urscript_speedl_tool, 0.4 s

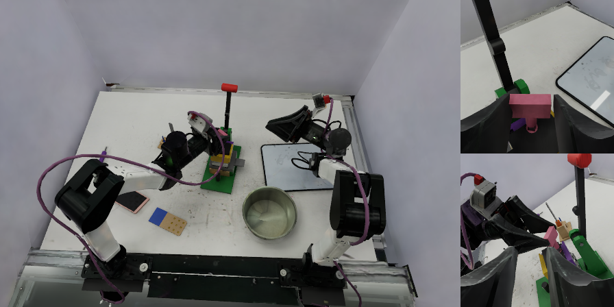R 134 657 526, -87 -21 44, 28 52 81, 27. L -23 744 555, 69 2 72, 72 -4 -69, 40. Camera 935, 1 84 54, 100 -1 0

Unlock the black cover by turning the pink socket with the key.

speedl(in_tool([0.000, 0.000, 0.000, 0.00, 0.00, 0.00]), a=5) # right
rq_move(177) # right
speedl(in_tool([0.001, 0.005, 0.000, 0.67, 0.00, 0.04]), a=5) # left
rq_move(153) # left
